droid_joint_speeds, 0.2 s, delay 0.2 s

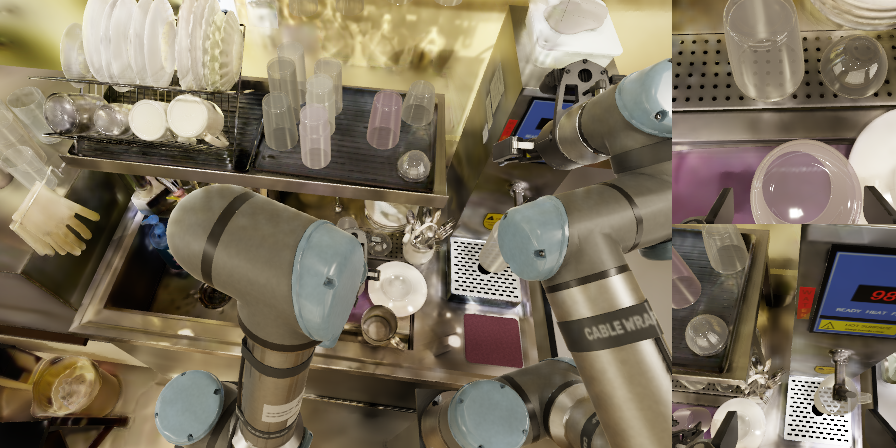R joints -71 -53 -111 -77 81 16, 376 -306 552, 49 0 -87, 0 -100 0, 88. L joints -114 -113 -144 11 97 -16, 371 -23 95, 41 -4 -91, -11 -99 0, 88. Camera -100 5 1090, 53 1 -85, 4 -100 1

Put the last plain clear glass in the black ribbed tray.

[0.00, 0.00, 0.00, 0.00, 0.00, 0.00, 0.00, 0.00, 0.04, -0.01, -0.03, -0.01, 0.00, 0.69]
